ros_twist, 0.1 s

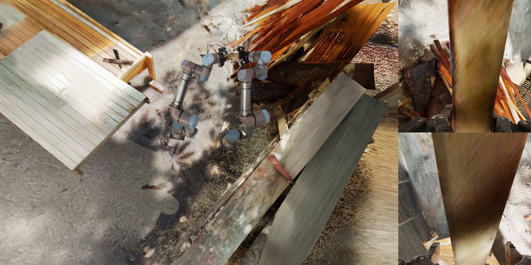R 424 -102 475, 41 67 -62, -70 -21 -69, 88. L 410 -30 465, 69 -44 -57, 70 21 69, 49. Camera -804 84 1822, 37 -1 -93, 16 -98 8

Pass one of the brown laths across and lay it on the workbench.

right_twist: {linear: {x: 0.000, y: 0.000, z: 0.000}, angular: {x: 0.00, y: 0.00, z: 0.00}}
right_gripper: {position: 0.048}
left_twist: {linear: {x: -0.007, y: 0.002, z: 0.004}, angular: {x: 0.00, y: 0.00, z: 0.00}}
left_gripper: {position: 0.010}
